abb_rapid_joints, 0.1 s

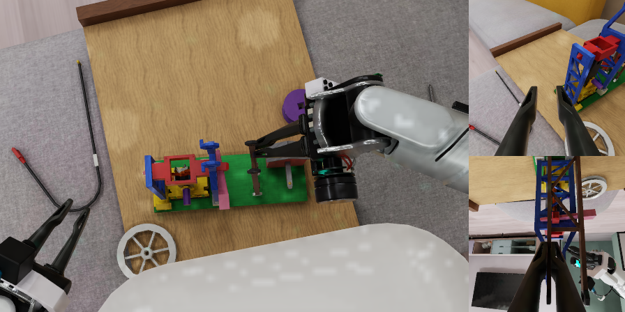R joints -72 -45 70 -10 -107 -26 -44, 279 -36 206, 9 72 -69, -99 12 0, 3. L joints -3 80 -38 -23 -58 0 -14, 253 195 174, 75 -57 -34, -60 -80 0, 18. Camera 163 17 781, 19 -4 -98, -20 -98 0
T_ROB_R: MoveAbsJ [-72.2,-45.5,69.9,-9.9,-106.7,-25.7,-44.0], vmax, fine, tool0;
T_ROB_R: g_MoveTo 3.4;
T_ROB_L: MoveAbsJ [-2.6,80.0,-37.6,-23.2,-57.6,0.2,-14.0], vmax, fine, tool0;
T_ROB_L: g_MoveTo 17.6;

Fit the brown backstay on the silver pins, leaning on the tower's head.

T_ROB_R: MoveAbsJ [-72.5,-45.1,69.8,-8.7,-106.5,-26.5,-44.0], vmax, fine, tool0;
T_ROB_R: g_MoveTo 0.0;
